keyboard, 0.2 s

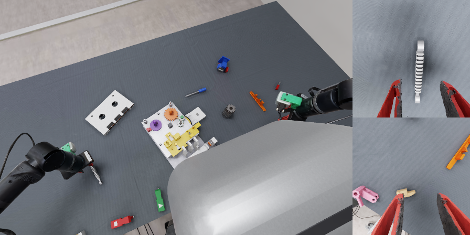R 399 595 250, -18 97 18, 47 -8 88, 31. L -357 707 73, 0 100 0, 80 0 61, 36. Camera 773, 0 93 38, 100 0 0

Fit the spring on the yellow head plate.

L> a1
